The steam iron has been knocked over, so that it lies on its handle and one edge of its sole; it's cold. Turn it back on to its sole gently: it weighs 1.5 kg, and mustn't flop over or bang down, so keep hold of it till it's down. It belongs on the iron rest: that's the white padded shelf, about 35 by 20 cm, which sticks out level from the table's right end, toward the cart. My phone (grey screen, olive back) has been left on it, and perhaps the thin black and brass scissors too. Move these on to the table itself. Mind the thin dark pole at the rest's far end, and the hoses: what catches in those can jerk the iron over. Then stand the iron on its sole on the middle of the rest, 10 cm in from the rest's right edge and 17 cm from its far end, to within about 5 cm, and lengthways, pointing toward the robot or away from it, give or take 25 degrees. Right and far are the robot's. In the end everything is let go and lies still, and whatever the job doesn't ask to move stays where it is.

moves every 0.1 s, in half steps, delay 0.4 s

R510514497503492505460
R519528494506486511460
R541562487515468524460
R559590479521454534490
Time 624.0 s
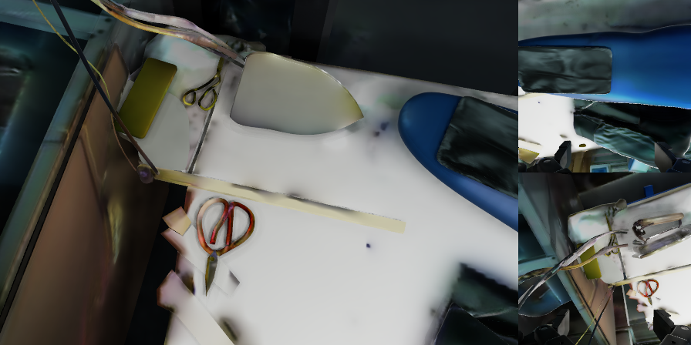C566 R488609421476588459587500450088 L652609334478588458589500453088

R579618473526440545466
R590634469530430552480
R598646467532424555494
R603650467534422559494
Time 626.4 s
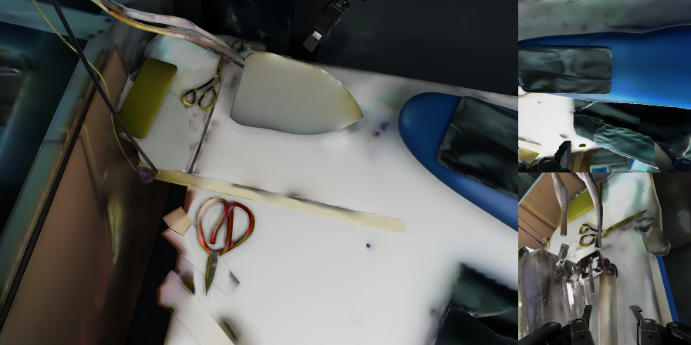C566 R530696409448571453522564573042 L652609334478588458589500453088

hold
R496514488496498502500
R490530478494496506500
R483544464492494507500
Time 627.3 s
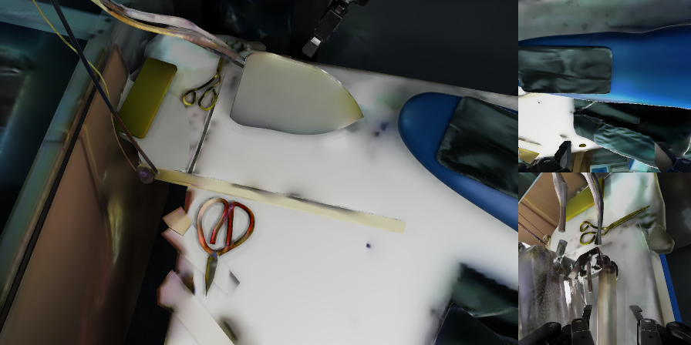C566 R529699407447570451520566573042 L652609334478588458589500453088

R475532475
R483520484
R491512491
R495506496
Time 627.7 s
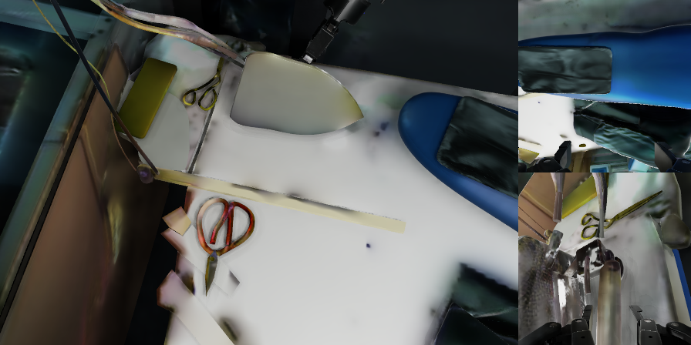C566 R526705402447567448517568571042 L652609334478588458589500453088

R496502497
hold
hold
hold
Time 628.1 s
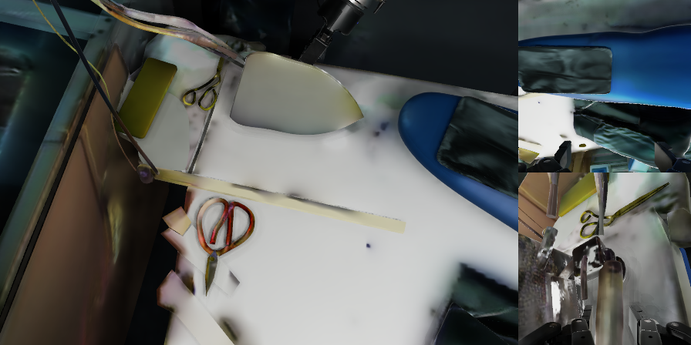C566 R524709399447567448517569571042 L652609334478588458589500453088

hold
hold
hold
R502500499500500500476
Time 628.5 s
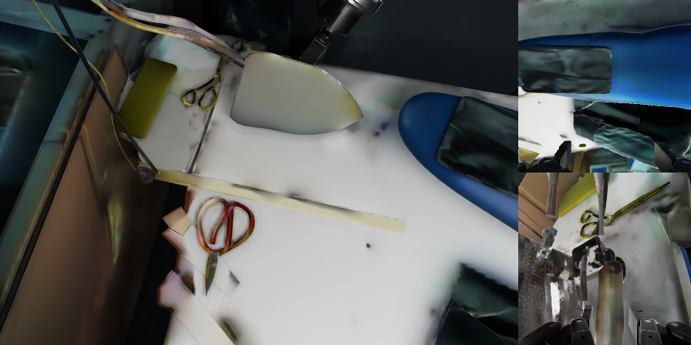C566 R523709399447566448517569570042 L652609334478588458589500453088

R502500499500500500476
R502500499500500500476
hold
R500500500500500500487
R501500502500500500490
R501500502500500500490
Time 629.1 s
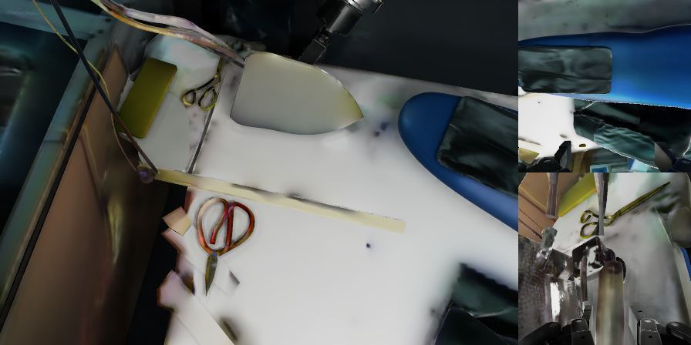C566 R523709399447567448517569570037 L652609334478588458589500453088

R500500500500500500489
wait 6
R500494500507500496490
R501488497512502493490
R501478493525504487490
R499468489533506482490
R498458483541506480490
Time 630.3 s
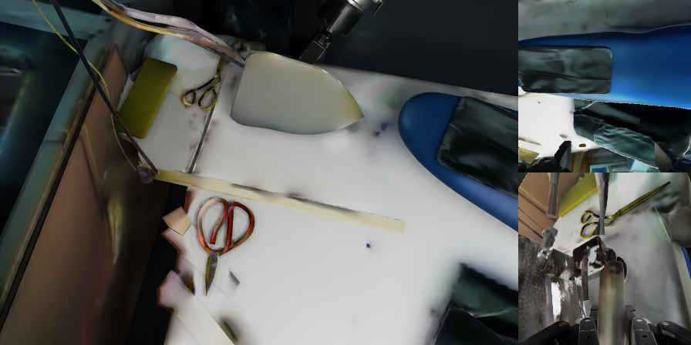C566 R523709399447566448517569570029 L652609334478588458589500453088

R498452480547506477490
R498446479549506478490
R498442476553506480490
R498440471556506481490
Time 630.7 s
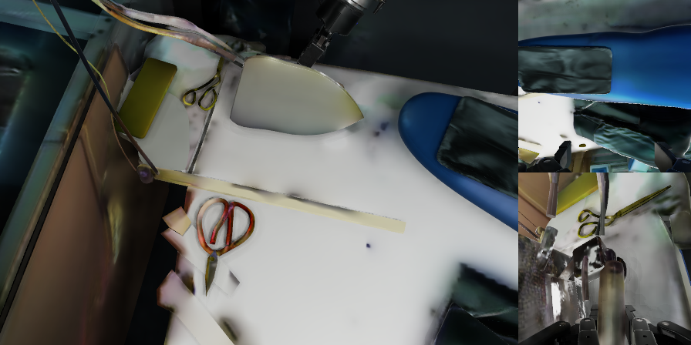C566 R523707398449573455521562576029 L652609334478588458589500453088

R497440470558506485490
R496442468557506487490
R494444464557504487490
R494448460556504490490
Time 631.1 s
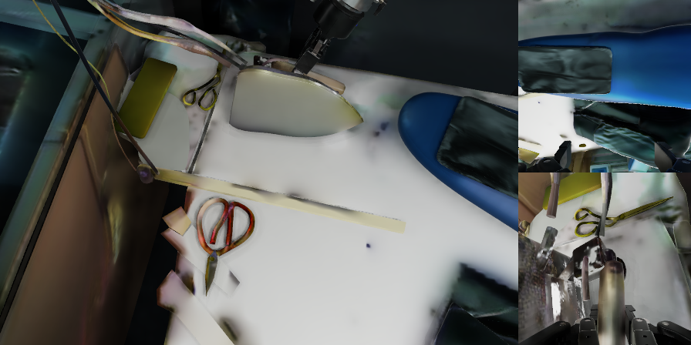C566 R523702395455585471528544586029 L652609334478588458589500453088

R493452458556504490490
R493456454556504490490
R493460454556504490490
R493466458548502492490
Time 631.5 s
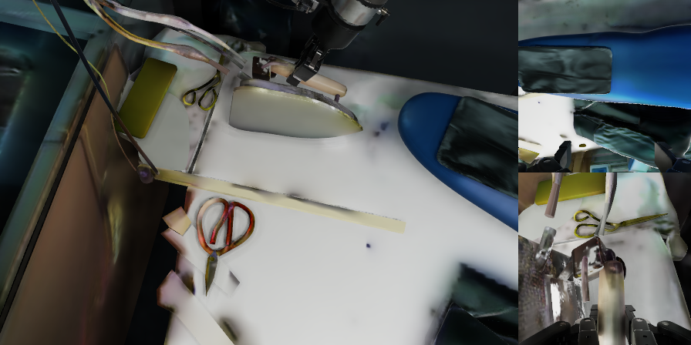C566 R523696391461592494532520593029 L652609334478588458589500453088

R493472463540502494490
R495480473528500496490
R497486481517500498490
R497492490509500500490
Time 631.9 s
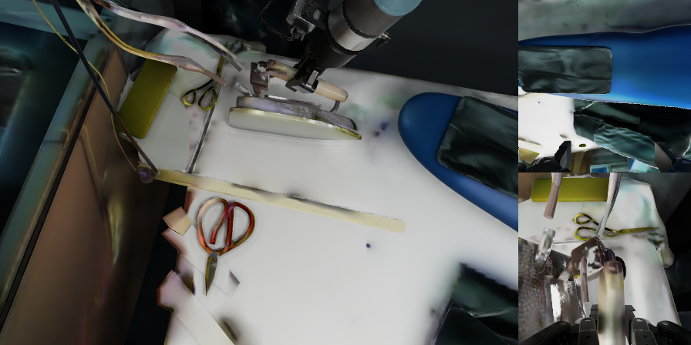C566 R522691386465592516533496594029 L652609334478588458589500453088

R499494494
R498496496
R499496498
hold
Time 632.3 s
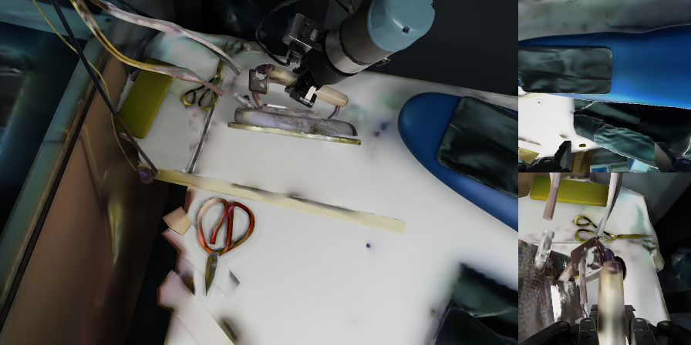C566 R521689383467590529533483593029 L652609334478588458589500453088

hold
hold
hold
hold
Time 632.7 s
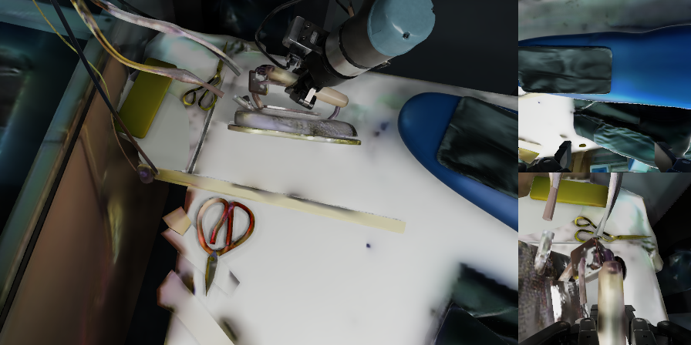C566 R521689382467590530533481592029 L652609334478588458589500453088

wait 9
R500502500500500500514
R500502500500500500506
R500502500500500500506
R500502500500500500506
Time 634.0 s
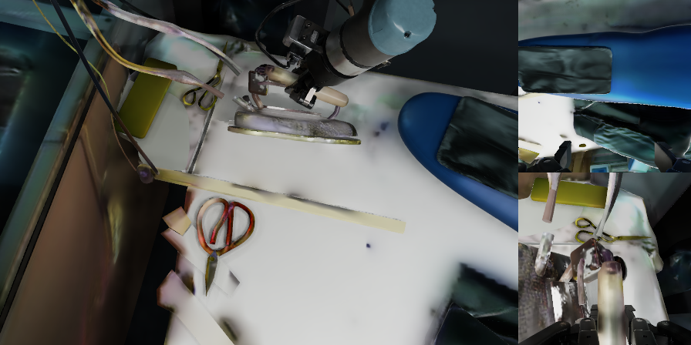C566 R521688382467590530533482592029 L652609334478588458589500453088

hold
hold
hold
hold
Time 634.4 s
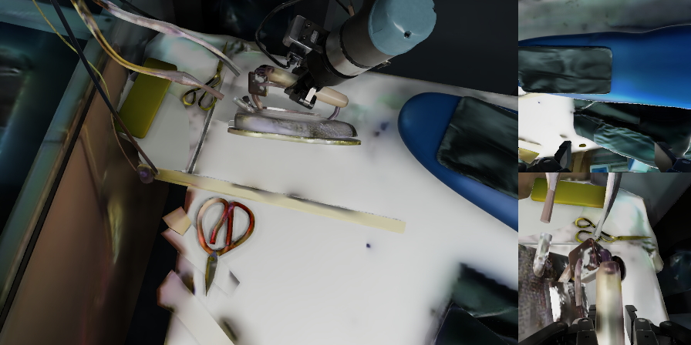C566 R521688382467590529533482593035 L652609334478588458589500453088

hold
hold
hold
hold
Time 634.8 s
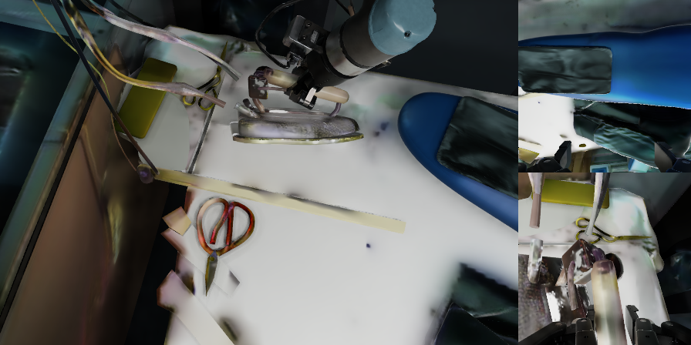C566 R521688382467590529533482593035 L652609334478588458589500453088

hold
R499504503495496503500
R498506505487490505500
R497510504470484512500
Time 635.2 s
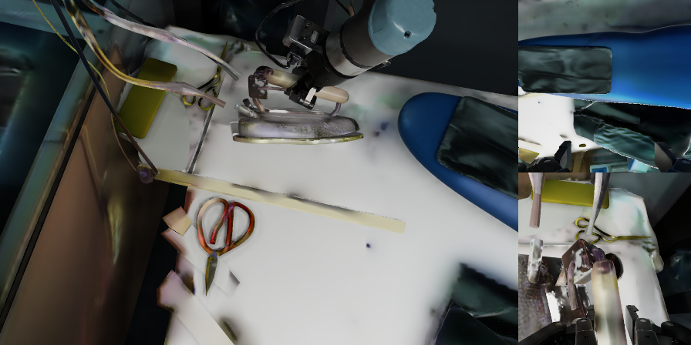C566 R521689382467590530533482592035 L652609334478588458589500453088

R496512502455480518500
R496514497441478521500
R496514493432478521500
R494510489426478522500
R494508485423480521500
R494502485421480522500
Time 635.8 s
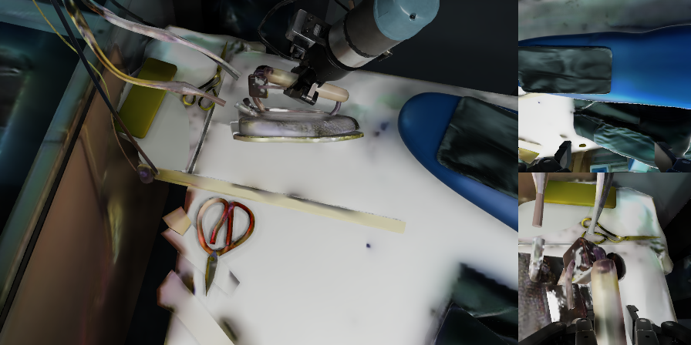C566 R521690383462591519529493595035 L652609334478588458589500453088

R493498483421480522500
R495496487433484518500
R497494490442486515500
R499492494460490510500
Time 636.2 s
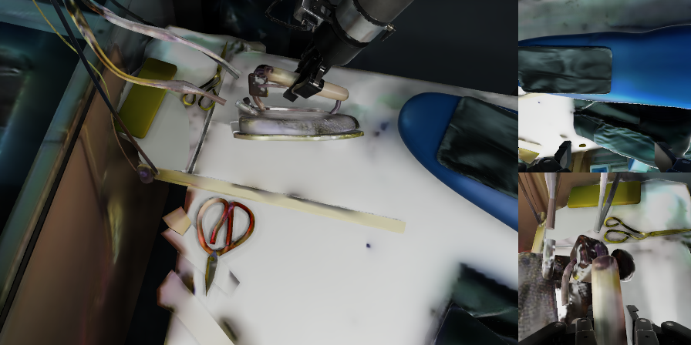C566 R520693381453587484518527594035 L652609334478588458589500453088

R500492496474494507500
R499494498487496505500
R499496498493498504500
hold
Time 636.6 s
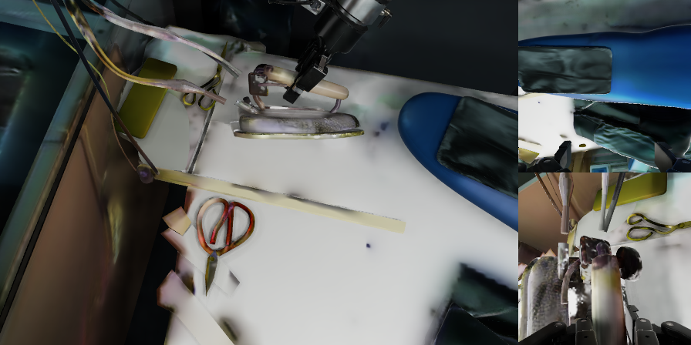C566 R519693379449576460510551585035 L652609334478588458589500453088

hold
hold
hold
hold
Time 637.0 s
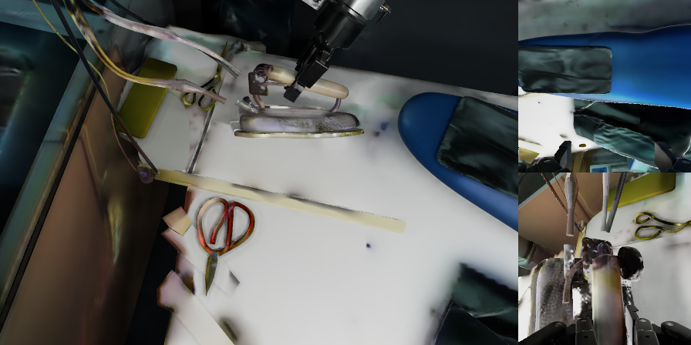C566 R519692379448572454507558581035 L652609334478588458589500453088

hold
hold
hold
R502500499501500497484
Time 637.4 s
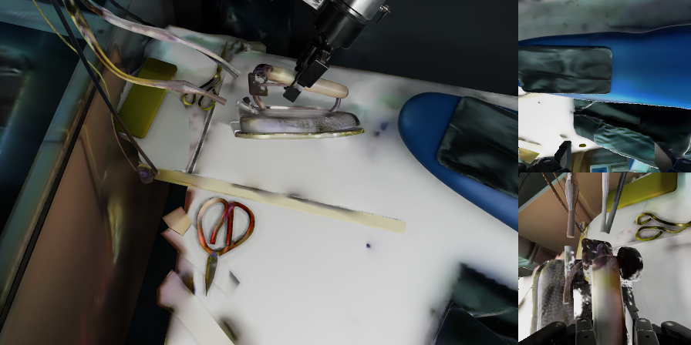C566 R519692379448571453506558581035 L652609334478588458589500453088

R502500499501500497484
R502500499499500498484
hold
R500500500500500500489
R500502500500500500489
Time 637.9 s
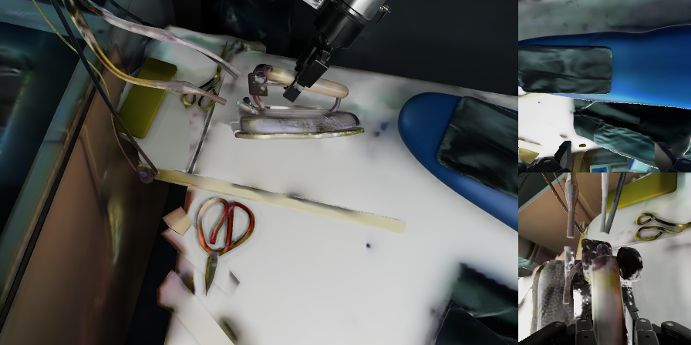C566 R519692379448571453507558581035 L652609334478588458589500453088

R500502500500500500489
R500502500
R498502501
R499502503
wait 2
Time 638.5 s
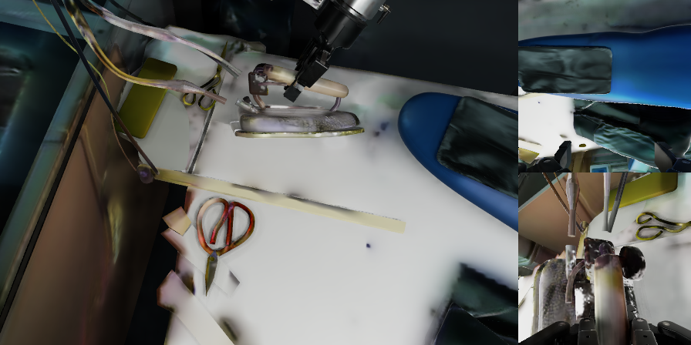C566 R519692379448571453507558581030 L652609334478588458589500453088

hold
R500500496509500500490
R500498491514500501490
R500496479529500503490
R500492470539502504490
R501492461547502502490
R502492453553502501490
R502492449554502498490
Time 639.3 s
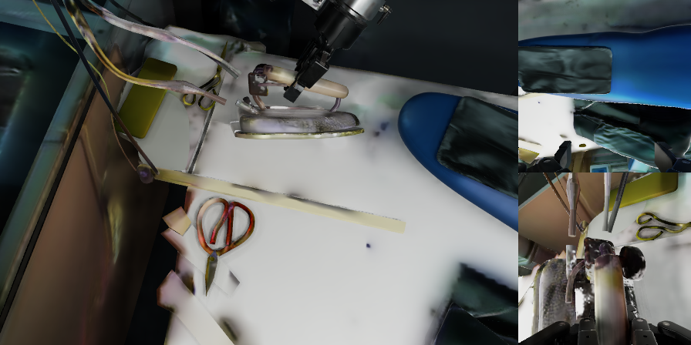C566 R519692378448573455506556583030 L652609334478588458589500453088

R502492444555502497490
R501492452555500497490
R499494460554500496490
R499494473554500496490
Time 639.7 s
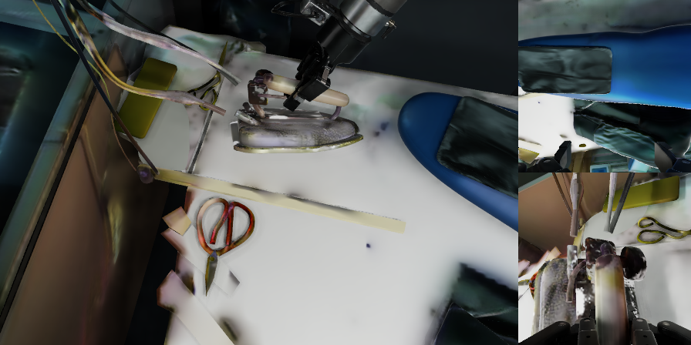C566 R519692374447579469507541591030 L652609334478588458589500453088

R499498485552500495490
R499500494552500495490
R498502501549502494490
R499502503541502496490
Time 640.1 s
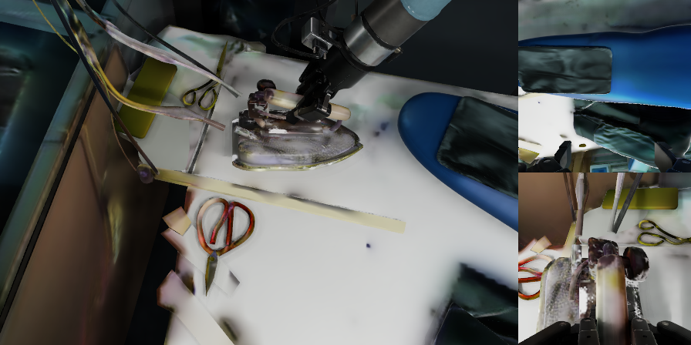C566 R520692369449585489508518598029 L652609334478588458589500453088

R499500503535502497490
R499498503524500498490
R500496500513500500490
R499496498507500501490
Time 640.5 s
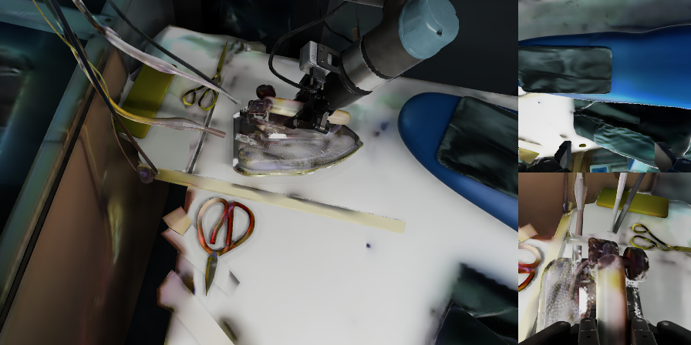C566 R520693368451587508508496600029 L652609334478588458589500453088

R498496496
R498496496
R498496496
R498496496
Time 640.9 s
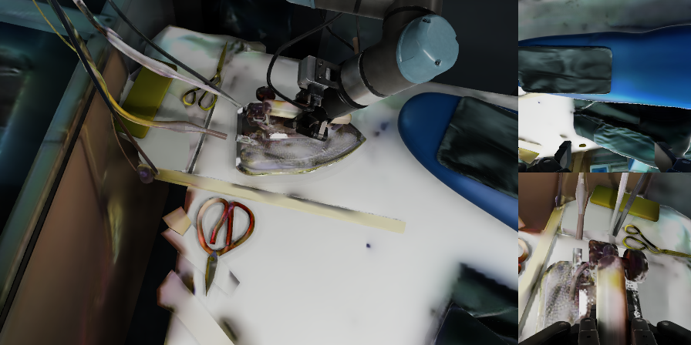C566 R520694369452586518508484598029 L652609334478588458589500453088

hold
hold
hold
hold
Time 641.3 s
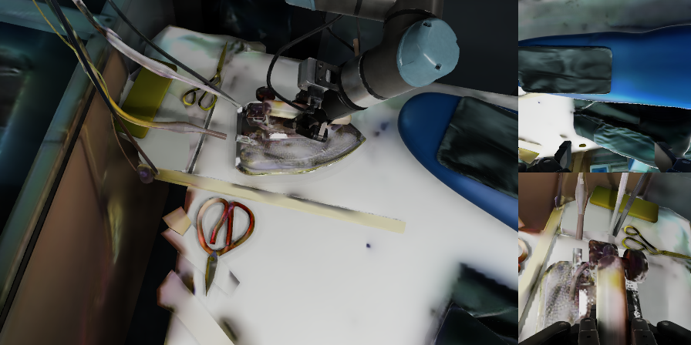C566 R520693368452585519508483598029 L652609334478588458589500453088

hold
hold
hold
hold
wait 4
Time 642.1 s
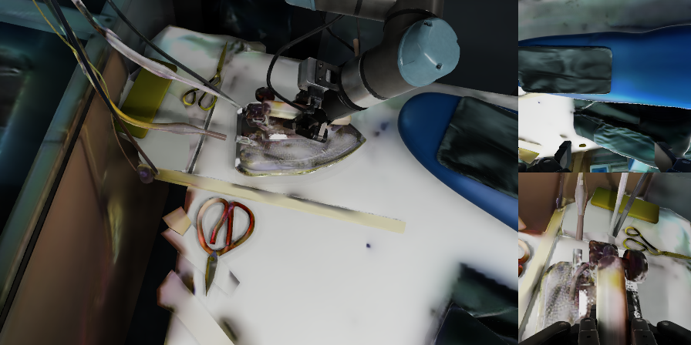C566 R519693368452585519508483598029 L652609334478588458589500453088

R501502502503500501490
R503502501
R504504503506500503490
R503506501507500505490
R503508501509500504490
R503506501507500505490
R503506501506500503490
R504506500507500505490
R504508500507502505490
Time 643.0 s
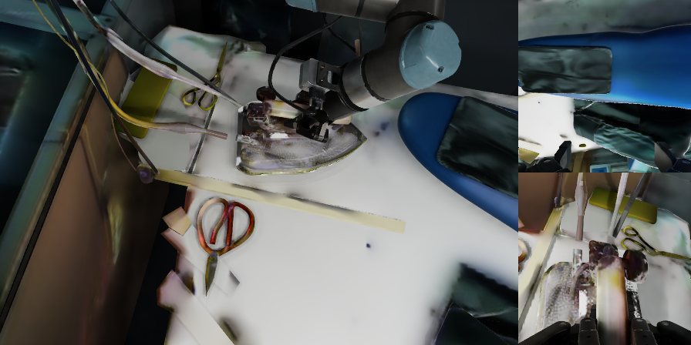C566 R520693368451585521509481598029 L652609334478588458589500453088

R504508500509502504490
R504508500509502504490
R502506499506500503490
R502508499
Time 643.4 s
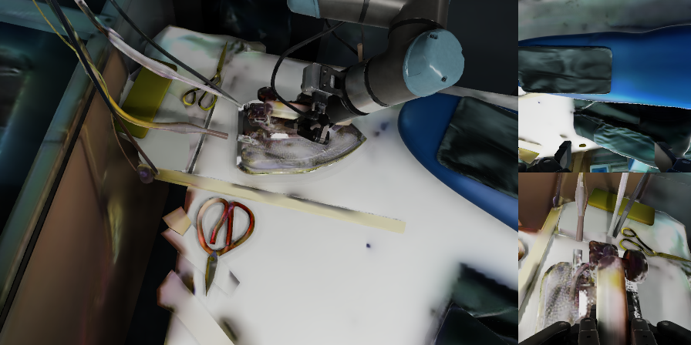C566 R520694369449583523509478597029 L652609334478588458589500453088

R500508500
R500506500
R500508500
R500508500
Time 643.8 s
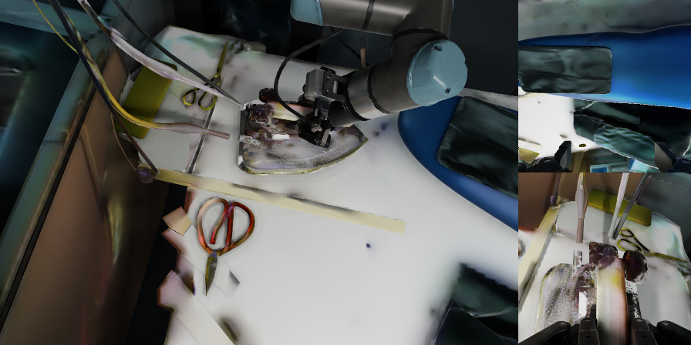C566 R521695369448581526510475596029 L652609334478588458589500453088

R500510500
R502510499
R502510499
R502510499
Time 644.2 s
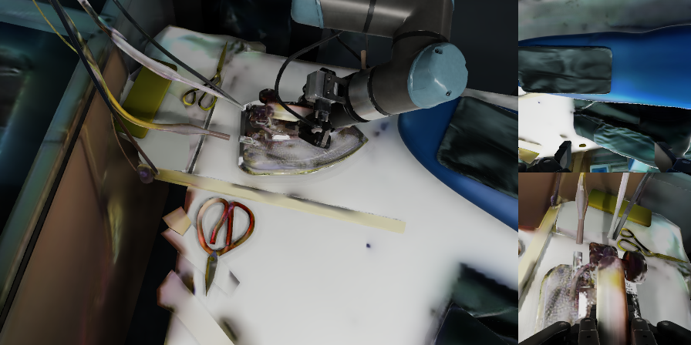C566 R521695369448581527510475596029 L652609334478588458589500453088

R500510500
R500512500
R500512500
R500512500
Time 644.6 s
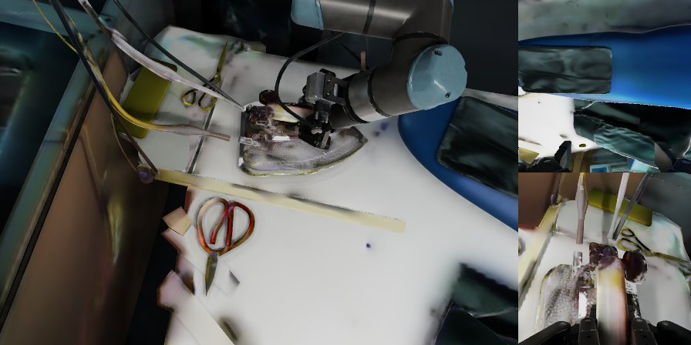C566 R521696369448581527510475596029 L652609334478588458589500453088

R500512500
R500512500
R500512500
R500512500
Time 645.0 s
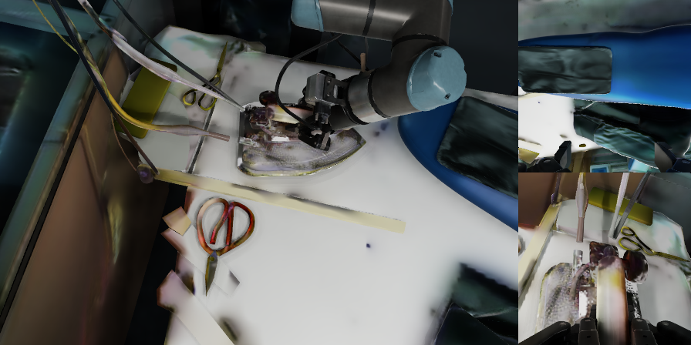C566 R521697369448581526510475596029 L652609334478588458589500453088

R501512502
R501512502
R501512502
R501512502
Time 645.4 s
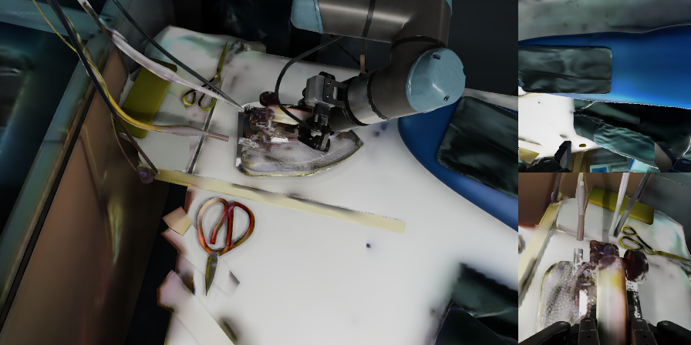C566 R521698368448581526510475596029 L652609334478588458589500453088

R501510502
R500500500
hold
hold
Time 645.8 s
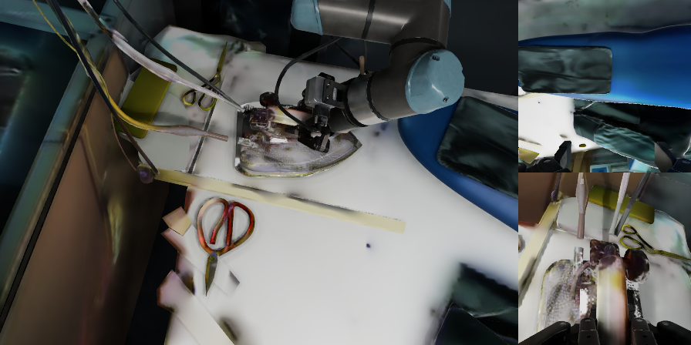C566 R521698368448581526510475596029 L652609334478588458589500453088

hold
hold
hold
hold
hold
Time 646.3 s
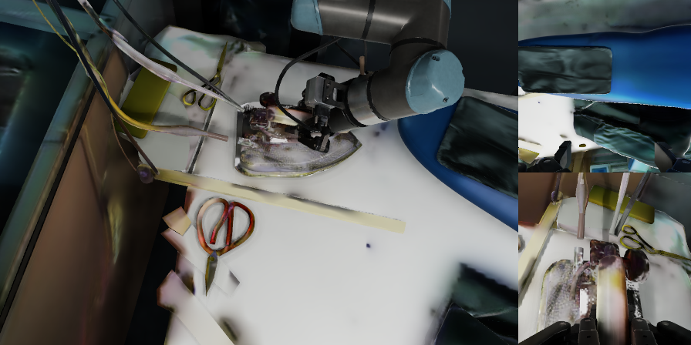C566 R521698368448581526510475596029 L652609334478588458589500453088

R500502500498500501514
R500502500498500501514
R500502500498500501514
R500502500500500500514
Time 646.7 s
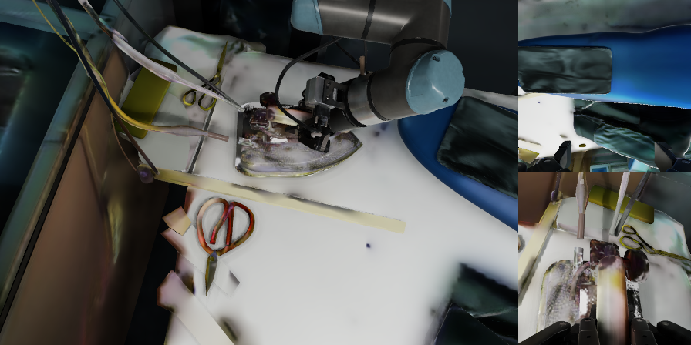C566 R521698368448581527510475596029 L652609334478588458589500453088

R501502502500500500510
hold
hold
hold
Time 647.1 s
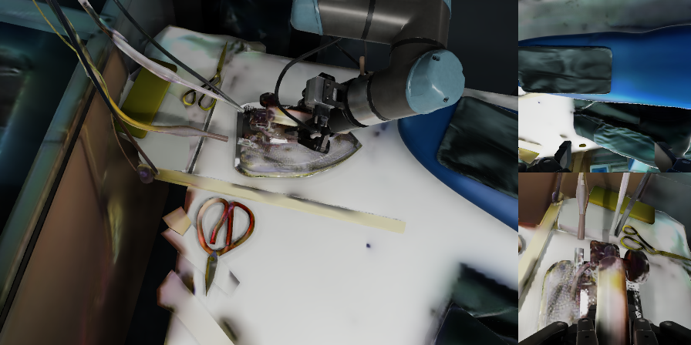C566 R520698368447581526510475596043 L652609334478588458589500453088

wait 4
R511484494
R519468490
R538436482500504500500
R551406477497506499500
R531398506487534500500
R507396535477560499500
R479406566468586499500
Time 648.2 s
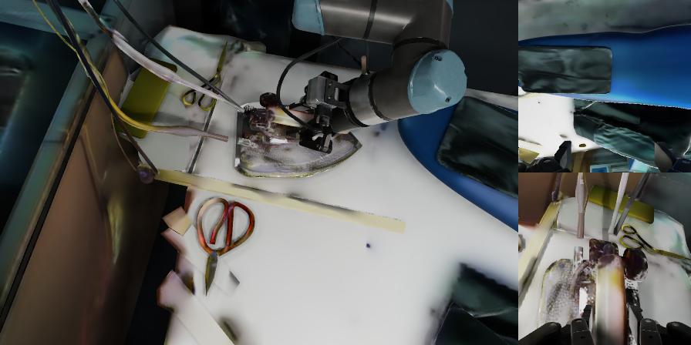C566 R522697368447581526510475596043 L652609334478588458589500453088

R457414585462602500500
R443430592459612499500
R435444594457616500500
R428466589457618500500
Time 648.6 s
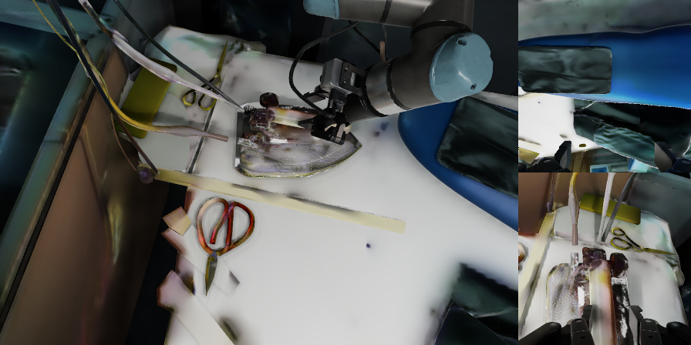C566 R526686368451582529521479596043 L652609334478588458589500453088

R422482583457618500500
R417502574456618499500
R414516567456618499500
R412524564456620499500
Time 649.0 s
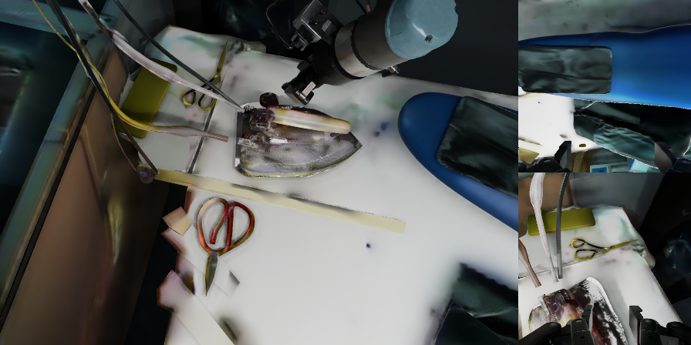C566 R518677380467588533565496576043 L652609334478588458589500453088

R410530560456620499500
R409534558456620499500
R408536557456618499500
R406562553459614499500
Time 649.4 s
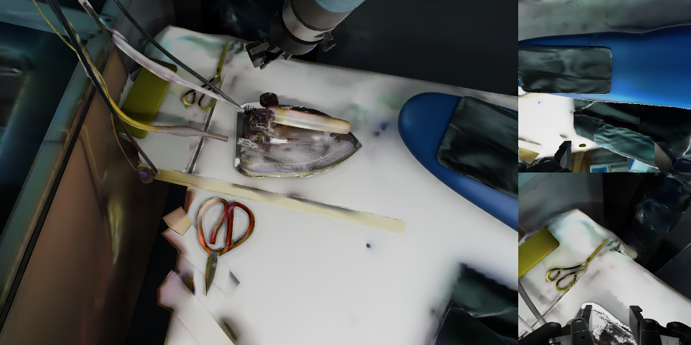C566 R510677388481594530591505541043 L652609334478588458589500453088

R404588550461610499500
R414608539468592499500
R426618531472574499500
R443604521479554500500
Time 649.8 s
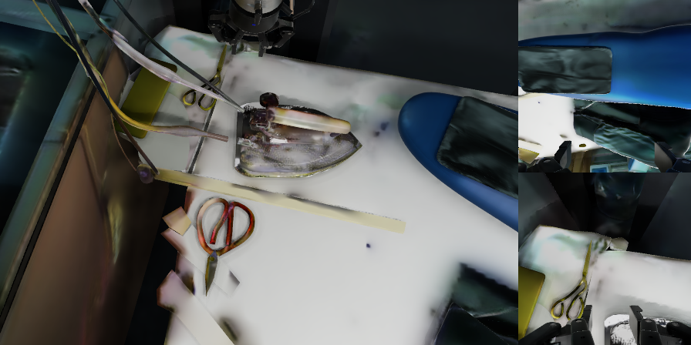C566 R499681395494598518599507491043 L652609334478588458589500453088

R457588517487538500500
R472560511491524500500
R483536507496514500500
R491520505498508501500
